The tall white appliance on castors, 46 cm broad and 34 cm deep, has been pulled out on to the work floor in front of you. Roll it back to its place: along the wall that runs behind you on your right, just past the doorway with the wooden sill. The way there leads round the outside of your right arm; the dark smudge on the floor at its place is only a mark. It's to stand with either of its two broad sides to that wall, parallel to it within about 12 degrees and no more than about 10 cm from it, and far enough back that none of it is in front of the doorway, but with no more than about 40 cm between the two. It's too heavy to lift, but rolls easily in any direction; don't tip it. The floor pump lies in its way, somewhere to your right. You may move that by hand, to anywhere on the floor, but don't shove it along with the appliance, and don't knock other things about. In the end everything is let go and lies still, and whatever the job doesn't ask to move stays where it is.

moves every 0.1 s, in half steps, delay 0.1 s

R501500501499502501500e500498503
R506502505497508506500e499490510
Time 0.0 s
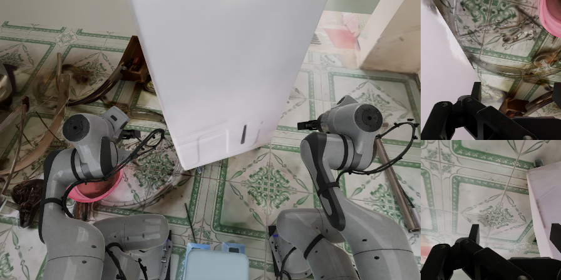C561 R592706381500587548400503494089e584663230 L414711372499590544400502495089e434662225

R513502512496516513500e498480520
R525504520494528519500e497466533
R538504530491538527500e495450550
R550506540487550535500e494436565
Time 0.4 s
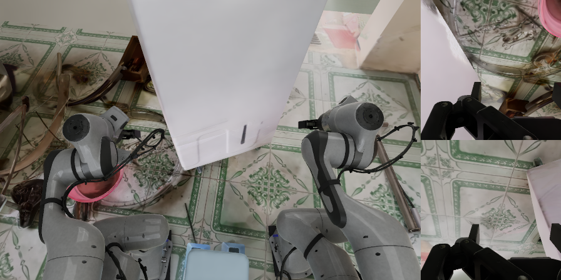C561 R594707381499588547400498502089e584661232 L414711372499590544400502495089e434662225

R563510550485560540500e495424585
R577516558483570545500e499418602
R593524564481578548500e501414617
R609532568478588548500e506414633
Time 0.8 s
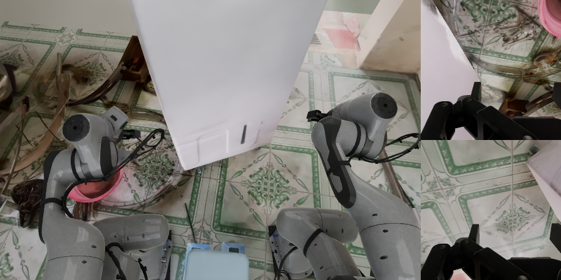C561 R603710386494591541407480531089e583653241 L414711372499590544400502495089e434662225

R625542568475596548500e510418645
R640552566474604546500e517424656
R654564560472610545500e524434666
R668574551471614544500e530446671
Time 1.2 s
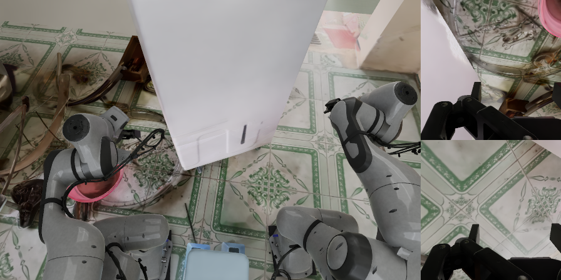C561 R620717393490593534440467573089e584643259 L414711372499590544400502495089e434662225

R680584540471618541500e536458677
R689594527472620537500e543472678
R696600514470622532500e550486676
R697606499470622527500e555500673
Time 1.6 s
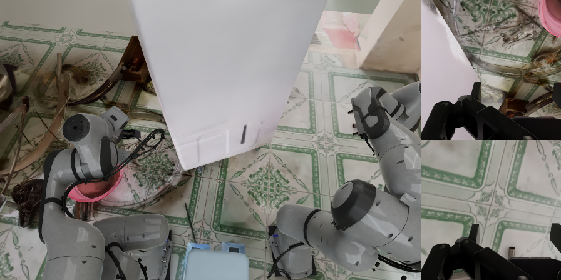C561 R646730395488596527498472596089e589637281 L414711372499590544400502495089e434662225

R696608485471622522500e561514667
R693608471471618517500e565526660
R687606460471614514500e569538650
R676602450474608511500e568548639
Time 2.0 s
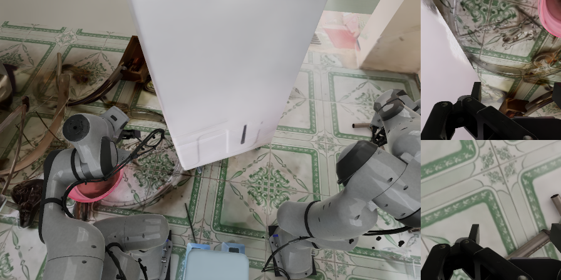C561 R677748388491598517563492577089e598638305 L414711372499590544400502495089e434662225

R666594443476602505500e565554627
R653586440477594501500e561558613
R636576440479584499500e557558598
R621566443481574497500e553558584
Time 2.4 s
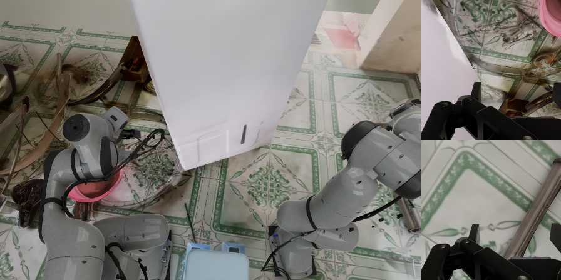C561 R699762377495600508592501539089e607645321 L414711372499590544400502495089e434662225

R605554447484564496500e547554570
R587544455487554496500e538546556
R568530467491542495500e529538543
R546518482496530496500e520526529
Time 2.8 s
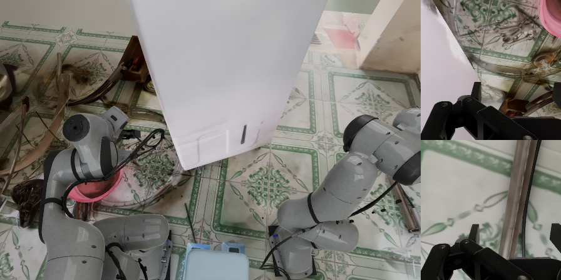C561 R712771368498600501599502512089e613651330 L414711372499590544400502495089e434662225

R528506496497518497500e512516516
R517498505500512497500
R510494507501508499500
R509494505503506500500
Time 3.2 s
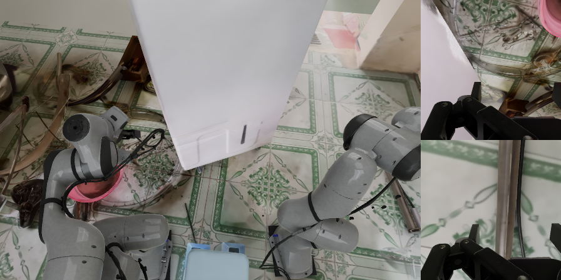C561 R715772367499600499600501506089e615654332 L414711372499590544400502495089e434662225

R507494504
R504494504
R503496503
R500498503
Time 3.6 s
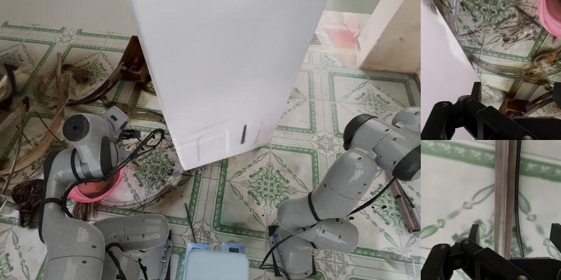C561 R716772367500600499600500504089e615654332 L414711372499590544400502495089e434662225

hold
hold
hold
hold
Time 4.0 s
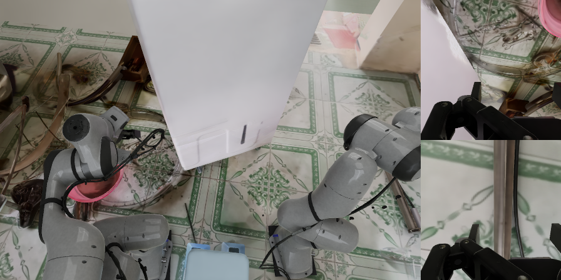C561 R716772367500600500600500503089e615654332 L414711372499590544400502495089e434662225

R496530502
R496560502
R497572500
R501588499
R503594497498494496500
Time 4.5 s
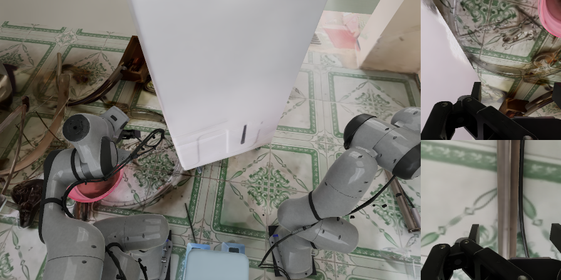C561 R715778368498600500600502501089e617656335 L414711372499590544400502495089e434662225

R506584497500492494500
R504586496501492496500
R504586496501492496500
R504576496501492496500
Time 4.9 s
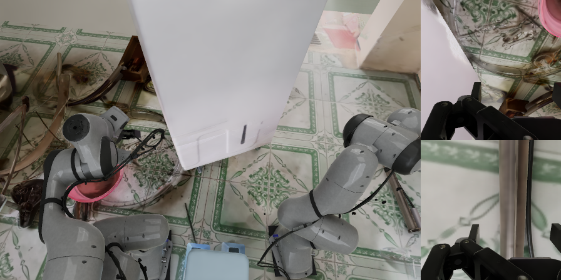C561 R715793368498600499600502501089e620663340 L414711372499590544400502495089e434662225

R506550497501492496460
R507526498501492496460
R507506501503492497460
R509496502503492497460
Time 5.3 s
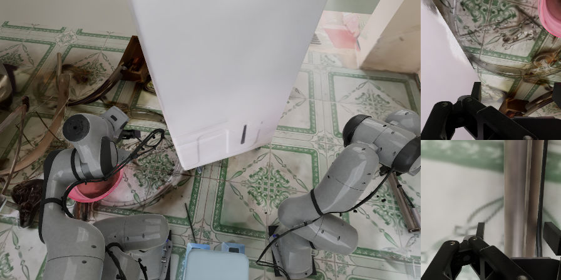C561 R714800367498600498600502501065e623666342 L414711372499590544400502495089e434662225

R507494501503492497460
R506496500503492497460
R503498500503494497460
R499498499501496499463
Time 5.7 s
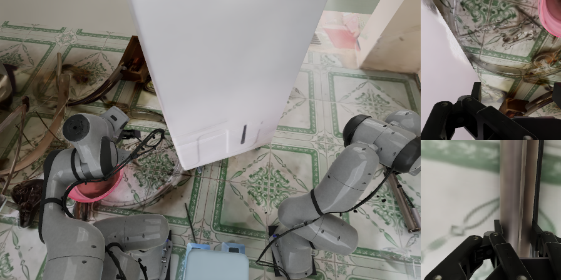C561 R715800367499600499600501503037e623666342 L414711372499590544400502495089e434662225

R499498499501496499463
R499498499501496499463
hold
hold
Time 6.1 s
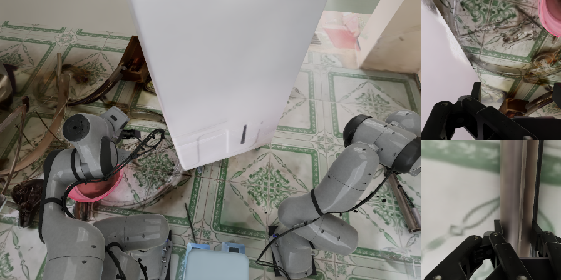C561 R716800367499600500600501504037e623666342 L414711372499590544400502495089e434662225

R496498499
R496498499
R496474499
R496448499
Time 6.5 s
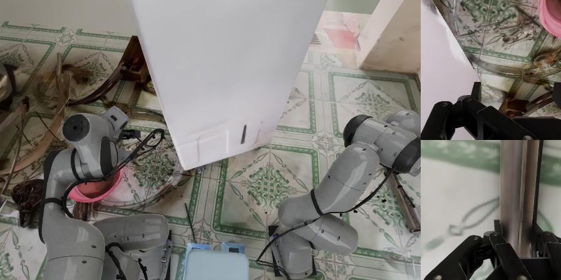C561 R716800367500600500600500505037e623666341 L414711372499590544400502495089e434662225

R496424499
R497400500
R500402500
R499412499
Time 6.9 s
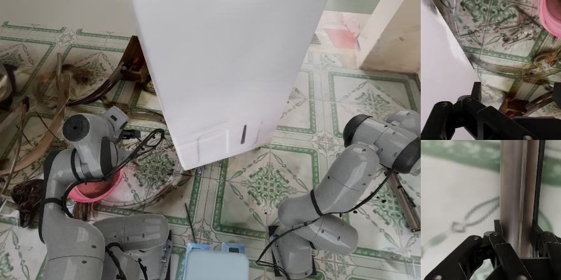C561 R715797368500600500600500507037e622665341 L414711372499590544400502495089e434662225

R498432496499506501490
R498446493499506501490
R501454493496506502490
R503456494496506502490
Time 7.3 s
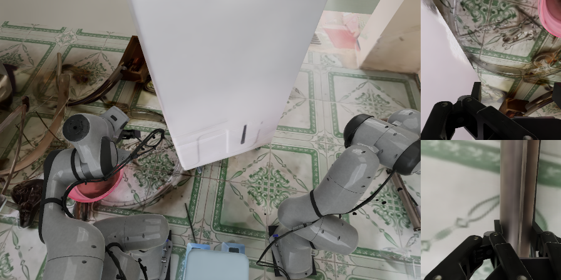C561 R715792367499600501600501508037e620661338 L414711372499590544400502495089e434662225

R504456498497506500490
R504466504500506500490
R503478506
R502494504
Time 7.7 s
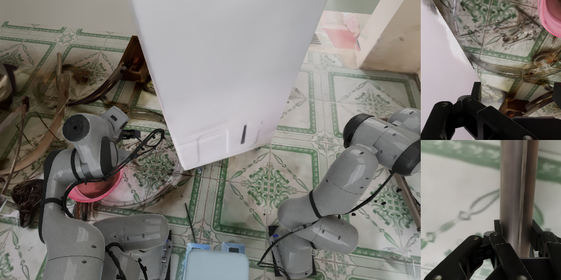C561 R715787367499600500600501506037e619660337 L414711372499590544400502495089e434662225

R501504501
R503510500
R503510500
R504510501
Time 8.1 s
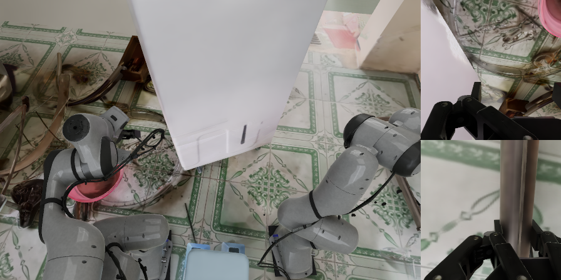C561 R715786367499600500600501505037e618659337 L414711372499590544400502495089e434662225

R504510501
R504508501
R506504503
R507502504
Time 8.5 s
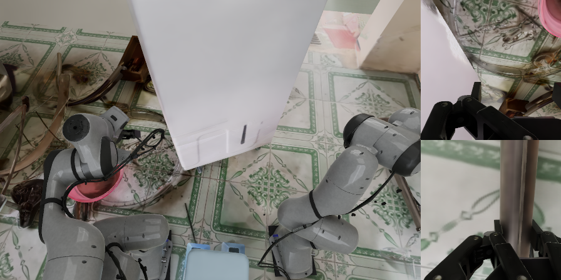C561 R714787367498600500600502505037e618659337 L414711372499590544400502495089e434662225

R507498504
R507498504
R507498504
R506500503
R504500501
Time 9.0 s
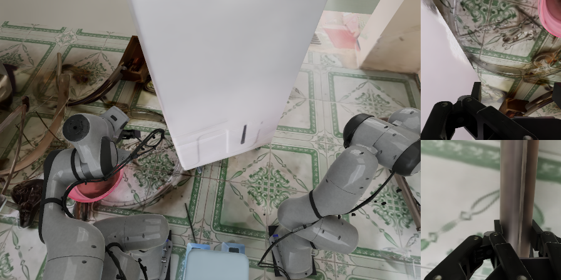C561 R715787367499600500600501505037e618659337 L414711372499590544400502495089e434662225

hold
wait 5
R501498531500492500490 L505502518507514504500
R501496561500484500490 L512506538516526506500
R501496558500484500490 L513506536514526505500
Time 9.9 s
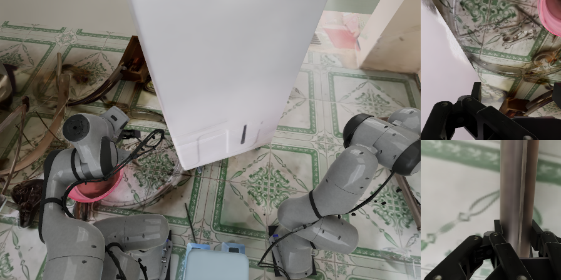C561 R715787369500600500600500506037e619660338 L414711373499589546400501498089e433662225

R497496571499478501490 L517514543517532505500
R497496574497472503490 L519514550520538508500
R497496554497476503490 L516512542517530508500
R497496562496474504490 L519514544519534509500
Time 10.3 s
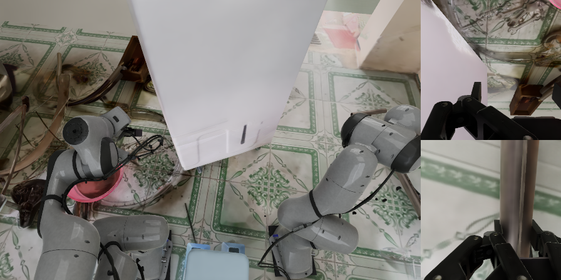C561 R716786380501600501599499514037e619662340 L416711379504585552401497512089e429660227

R496496570496472504490 L519512550520538510500
R495498553496476504490 L516510539517530508500
R497498562496474504490 L517512543519532509500
R496500570496470504490 L518512549520538510500
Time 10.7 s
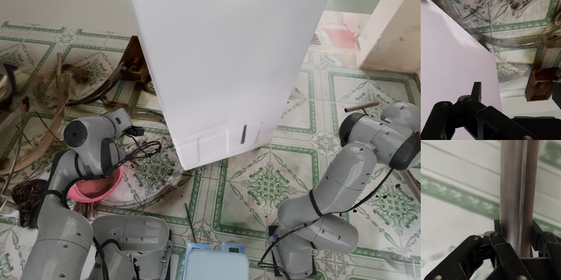C561 R716785391501600502597499525037e620666343 L418713386511580559404492528089e421657230

R498500552496476504490 L516510539517530508500
R497504562496474504490 L517512543519534509500
R499508569494470503490 L519510550520538510500
R498508552494474503490 L516508539517530508500
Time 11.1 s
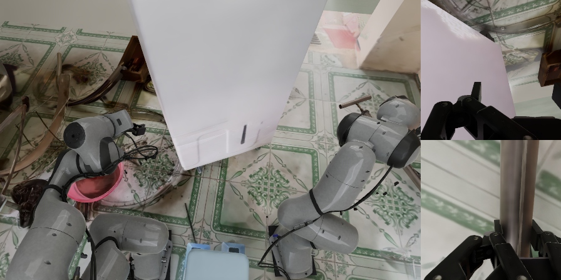C561 R716784400501600502594498534037e620669346 L420714391517576563410486541089e414655234

R497514562496474504490 L519510544519532509500
R499518569496472504490 L519508550523536510500
R498516552496476504490 L516506542519530509500
R500518562496474504490 L518506546519532509500
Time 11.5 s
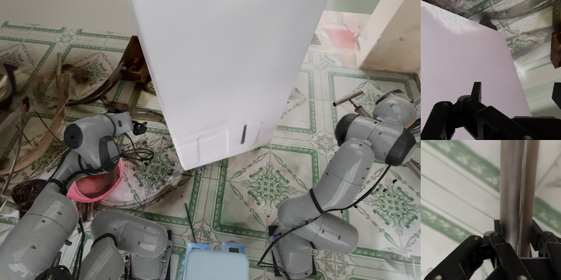C561 R716785410501600502590498544037e622674349 L422715397524571567418478553089e405654240

R499518569496470504490 L518504552520536510500
R499516554495476506490 L512498543519530509500
R500520562494474503490 L513500550519532509500
R500524571494470503490 L515502555522536512500
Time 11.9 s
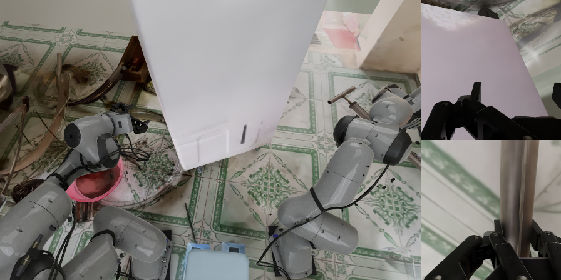C561 R716787421501600502584498554037e624681352 L425717404533565568430470564089e394654248

R498522555494474503490 L512500546519530509500
R498536552496478504490 L515502552519532509500
R499550545496480504490 L517500556523536510500
R500560530495482506490 L518500563527542512500
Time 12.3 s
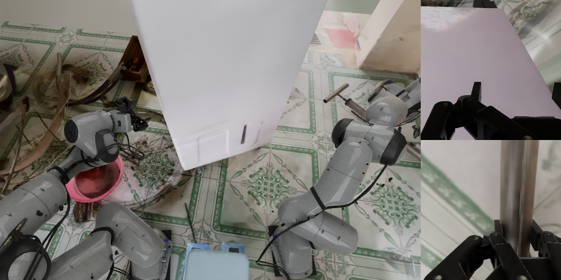C561 R716789429502600502579498561037e626688354 L426718409541562567441462571089e385656255

R498566517496486504490 L521500568529546510500
R497560506494490503490 L524498568530548509500
R494550500496492504490 L525496567530550509500
R493532502496492504534 L520494546523536505500
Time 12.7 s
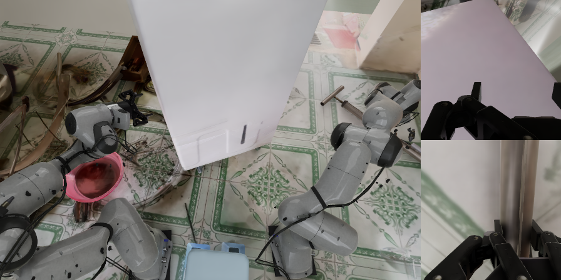C561 R716796432501600501577499564037e629696356 L429720418550557565459449576089e375660267

R493518502497492503534 L514492526514524499500
R492510503497494503534 L509490508507514498500
R486518495496494504526 L503490500504510498500
R479536484493494507516 L501492499503508500500
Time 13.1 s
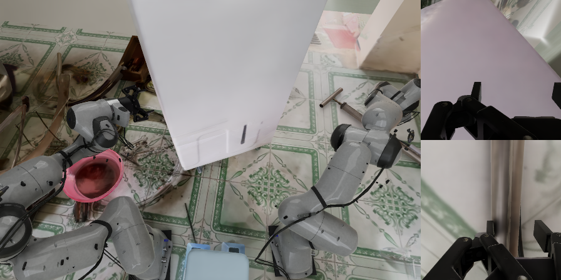C561 R719794435503600503576496565060e630698356 L431720423556554563468444576089e368665273

R473548476492496509506 L503492500503506500500
R476548478492496509500 L503494500501506499500
R481540485495496506500 L503496500
R488524492 L503498500
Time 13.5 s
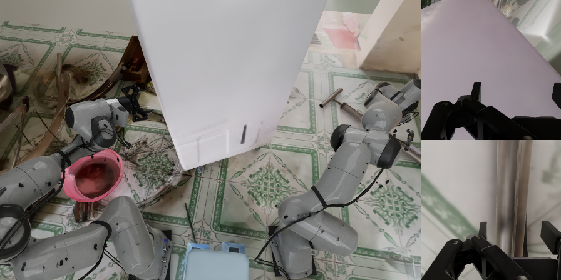C561 R717798433500600500575500566071e630699356 L431720423557554562470443577089e367667273

R494508497
R499496499
R500492500
R500492500
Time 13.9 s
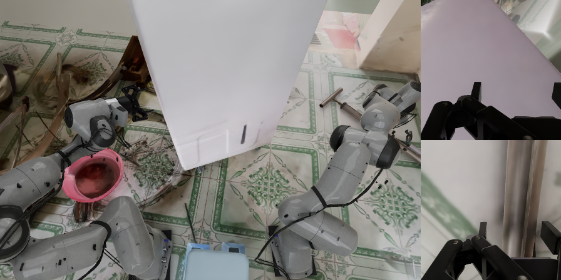C561 R716801432499600499574501567071e630700356 L431719423559553562470443577089e366668273

R497462497501500499513
R493432493501500499513
R485408489500500500510
R482420487
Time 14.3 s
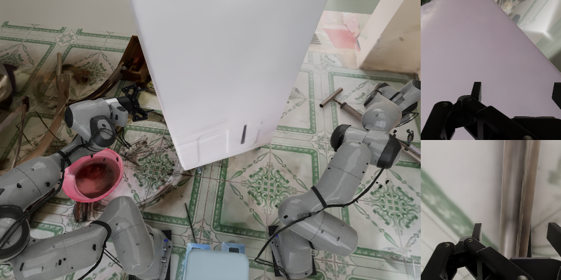C561 R716796433500600500574500567083e630698356 L431719423559553562470443577089e366668273

R465424476499500501505
R453428468497498500505
R445428460494498500505
R452440464
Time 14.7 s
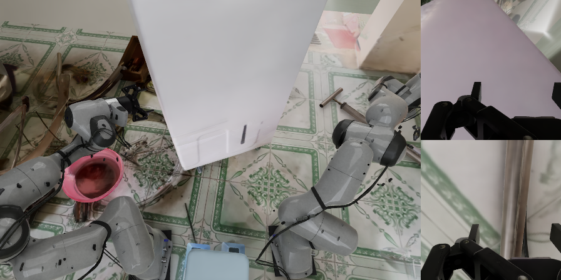C561 R712783431499600500573500568089e626686354 L431719423559553562470443577089e366668273

R446442458497498497500
R440444453499496499500
R434442448498494496500
R446452456
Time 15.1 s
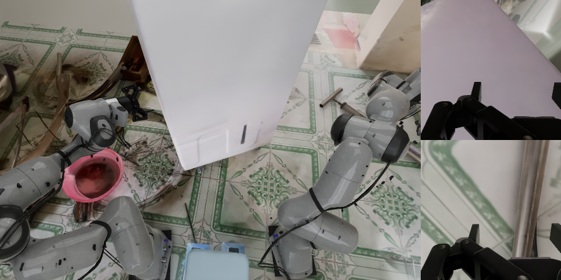C561 R704774427499600498572502570089e619675351 L431719423559553562470443577089e366668273

R444448454500496497500
R443446453501496496500
R440440450501496496500
R452450458
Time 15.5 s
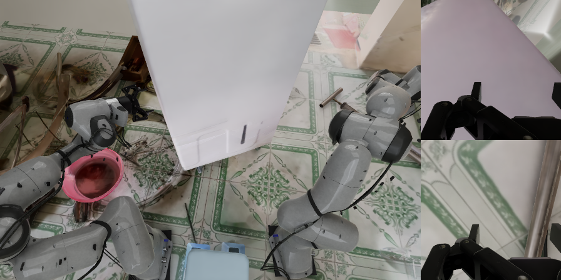C561 R697768423499600497569502572089e613665347 L431720423558553562471443577089e366668273

R449448458501498496500
R447444457503498494500
R444440454501498493500
R453448462503500494500
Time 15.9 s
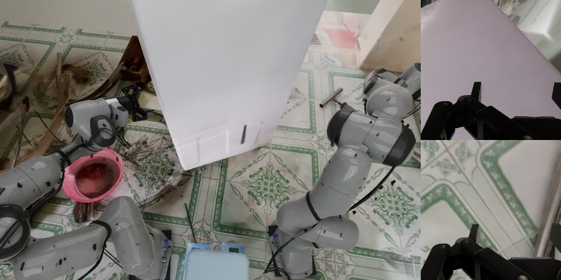C561 R688761418500600496566503575089e607656340 L431720423558553562471443577089e366668273

R450446462503500494500
R452444461503502494500
R446438458503504494500
R458448466504506496500
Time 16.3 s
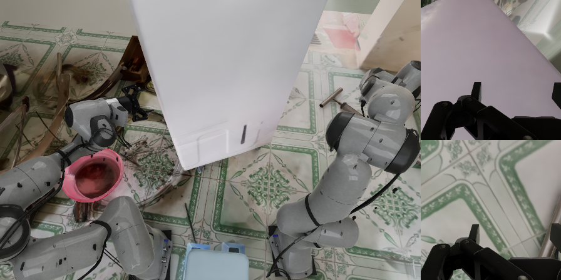C561 R680753413501600495562503578089e602649332 L431720423558553562471443577089e366668273

R453444465504506496500
R452442461504504496500
R444436457503504494500
R453446465503506497500
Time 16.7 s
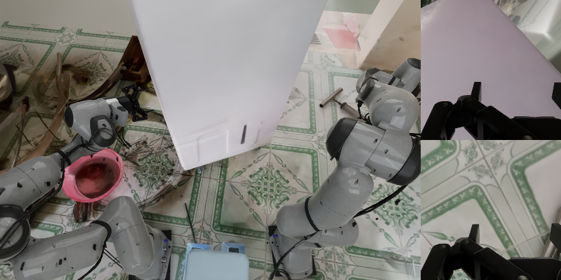C561 R671745408503600496559502581089e597643321 L431719423558553562471443577089e366668273

R450442462503506497500
R449442461501506499500
R444436457501504499500
R453446465501506499500
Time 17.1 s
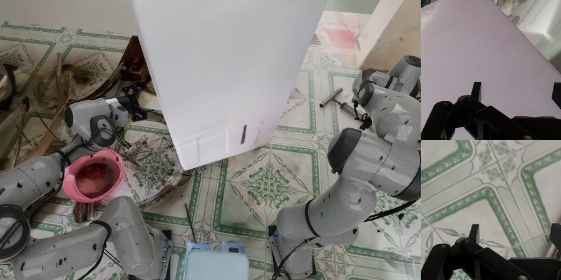C561 R664738404504600495557502582089e595639312 L431719423558553562471443577089e366668273

R450444465503506497500
R448442465503506497500
R439436463503504497500
R452446469504506498500
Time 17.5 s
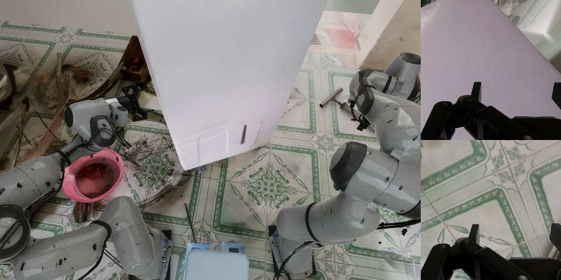C561 R655731399505600495554502584089e593637301 L431719423558553562470443577089e366668273

R451444468504506498500
R450442465503506500500
R443438464501506499500
R455448472501506499500
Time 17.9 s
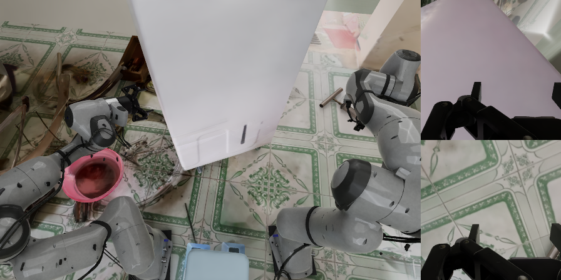C561 R646722393505600495551502586089e591636290 L431719423558553562470443577089e366668273

R452446472503506497500
R451446468501506499500
R446442467501504499500
R456450474503506500500
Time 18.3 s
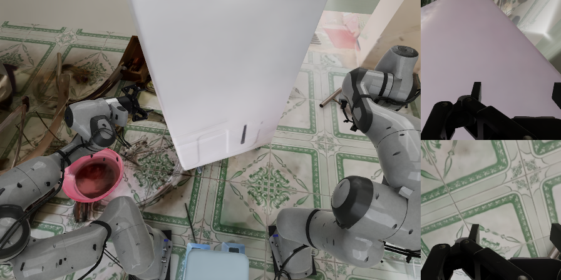C561 R638715389506600494549502587089e589636282 L431719423558553562470443577089e366668273

R461454478504506498500
R468460479503508500500
R472466483503508500500
R477470487503508500500
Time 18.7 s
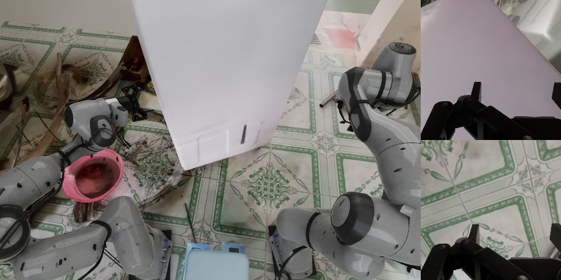C561 R632709385507600495547502588089e588637275 L431719423558553562470443577089e366668273

R481474491503508500500
R484478494501508499500
R487480496501508499500
R489482498501510501500
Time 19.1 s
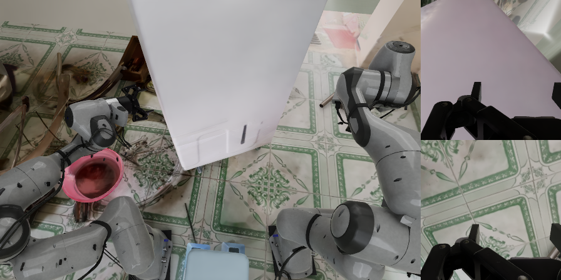C561 R628705382508600495546501589089e587638271 L431719423558553562470443577089e366668273

R490482499501510501500
R490482499501510501500
R493484502501510501500
R496486504503510500500
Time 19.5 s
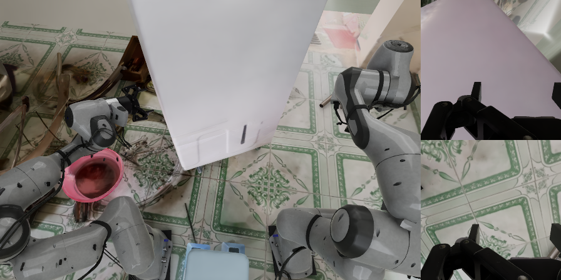C561 R626704381508600494545501589089e587638270 L431719423558553562470443577089e366668273

R500490506503510500500
R502492507501510501500
R503492506501510501500
R503494506501510501500
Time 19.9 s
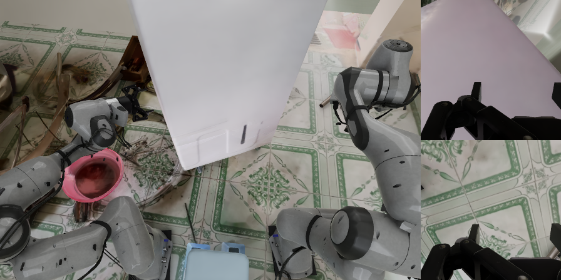C561 R625704381508599494545501589089e587639269 L431719423558553562470443577089e366668273

R503492506501508501500
R503492506501506501500
R505492507
R504494504
